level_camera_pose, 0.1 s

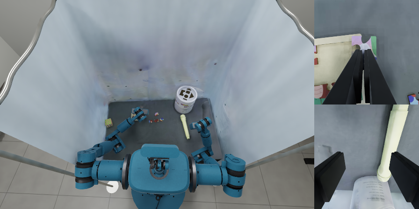R 328 1259 528, -4 96 26, -99 0 -15, 54. L -140 1342 710, 5 91 41, 100 -1 -10, 3. Camera 1382, 0 86 51, 100 0 0
R582815382496596526401500485054 L465836428505591541600499490003

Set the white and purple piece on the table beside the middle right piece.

L477834427511591539597499475000
